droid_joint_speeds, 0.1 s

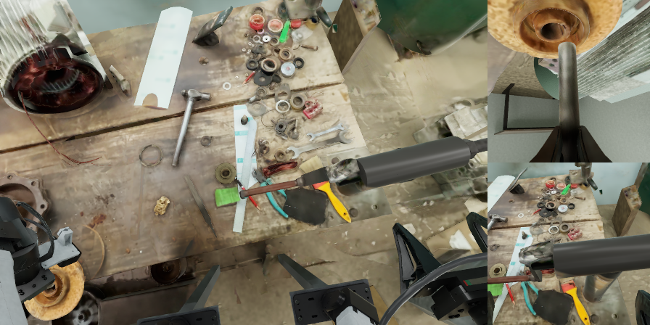R joints -43 58 102 -87 -35 -25, 189 -246 416, 83 0 -55, -2 -100 -3, 98. L joints 36 102 83 -80 -43 83, 175 465 163, -48 49 -73, -76 -65 6, 13. Camera 235 -4 757, 22 -4 -97, -16 -99 0

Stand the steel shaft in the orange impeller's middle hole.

[0.00, 0.00, 0.00, 0.00, 0.00, 0.00, 0.00, 0.03, 0.01, -0.37, 0.43, 0.02, 0.08, 1.00]
